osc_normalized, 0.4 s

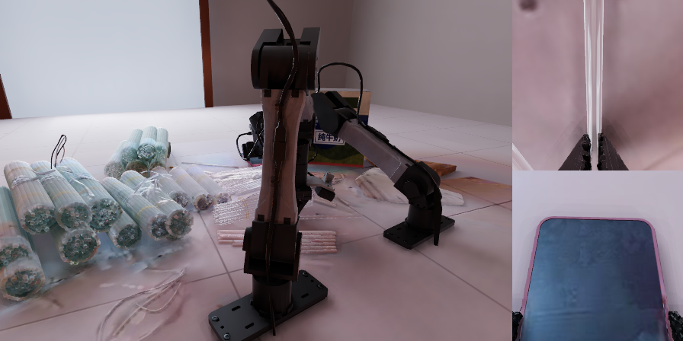R 686 -195 13, 77 -19 -61, -25 -97 0, 80. L 212 -4 13, 1 0 -100, -86 51 0, 7. Camera -311 456 383, 78 -52 -34, -55 -83 0

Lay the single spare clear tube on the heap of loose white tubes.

[0.030, 0.009, 0.196, -0.005, -0.047, 0.002, 0.18, -0.010, 0.012, 0.131, -0.011, -0.009, -0.001, 1.00]
